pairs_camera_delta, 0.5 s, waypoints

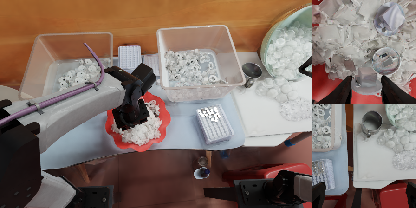R 412 -88 430, -4 -4 100, 100 -5 4, 90. L -76 67 601, 1 47 88, 92 -35 18, 32. Camera 652, 2 -44 -90

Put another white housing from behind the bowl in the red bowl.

R: position x=+0 y=+0 z=+0 | L: position x=+1 y=+3 z=+4 rotation rx=+3.3 ry=-1.3 rz=-1.9 grip=-5
